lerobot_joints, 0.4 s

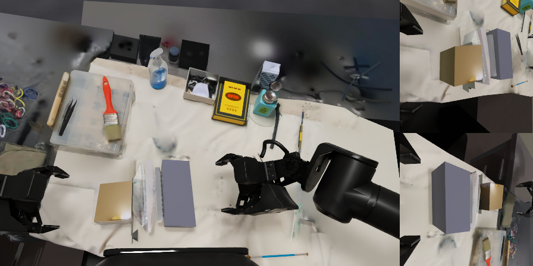R joints -41 -82 71 -137 -39 21 38, 265 -133 120, -4 70 -71, 100 5 0, 105. L joints -80 97 -108 -139 30 17 -51, 242 219 117, -6 -61 -79, -100 9 1, 104. Camera 150 6 846, 33 -14 -93, -4 -99 13
{"right_j1.pos": -40.8, "right_j2.pos": -82.3, "right_j3.pos": 70.7, "right_j4.pos": -136.6, "right_j5.pos": -38.6, "right_j6.pos": 20.9, "right_j7.pos": 37.8, "right_grip.pos": 100, "left_j1.pos": -79.6, "left_j2.pos": 97.4, "left_j3.pos": -108.0, "left_j4.pos": -138.8, "left_j5.pos": 29.8, "left_j6.pos": 17.4, "left_j7.pos": -50.5, "left_grip.pos": 100}

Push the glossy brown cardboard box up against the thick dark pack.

{"done": true}
